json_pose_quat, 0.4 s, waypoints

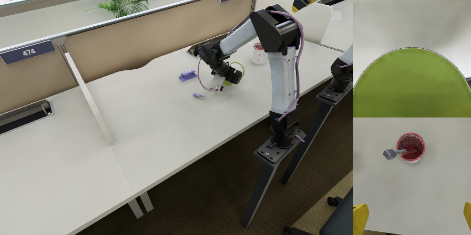R 283 -270 315, 47 1 -88, 3 -100 0, 94. L 375 79 72, 14 -69 -71, 99 16 4, 82. Camera -149 774 612, 60 -41 -69, -63 -77 -9
{"right": {"position": [0.283, -0.270, 0.315], "rotation": [0.004, -0.970, -0.012, -0.241], "gripper": 0.094}, "left": {"position": [0.375, 0.079, 0.072], "rotation": [0.302, 0.606, 0.698, -0.231], "gripper": 0.082}}

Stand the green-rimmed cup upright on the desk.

{"left": {"position": [0.368, 0.072, 0.042], "rotation": [0.303, 0.586, 0.705, -0.262], "gripper": 0.062}}
